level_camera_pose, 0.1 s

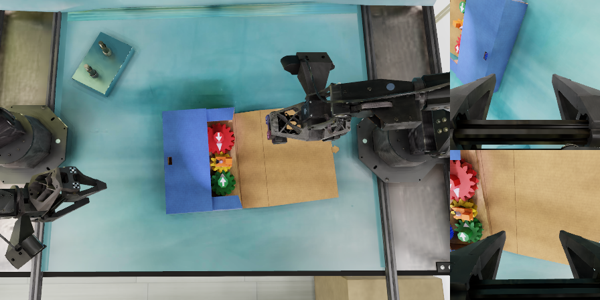R 147 659 152, -13 99 0, 99 13 8, 61. L -276 665 27, 61 79 5, -71 58 -40, 64. Camera 823, 0 98 18, 100 0 0
R537665288487599500599513508061 L431666257561579505429558460064

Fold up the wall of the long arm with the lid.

R547671291479598499597521507061
